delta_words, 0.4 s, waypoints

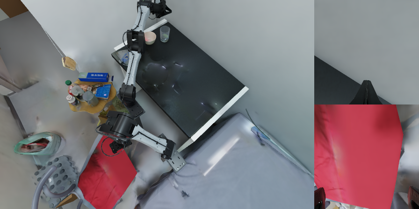R -256 1017 125, -38 88 -28, 71 47 52, 85. L 87 659 989, 85 39 35, 50 -79 -34, 0. Camera 846, 0 92 40, 100 0 0

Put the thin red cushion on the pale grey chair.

done
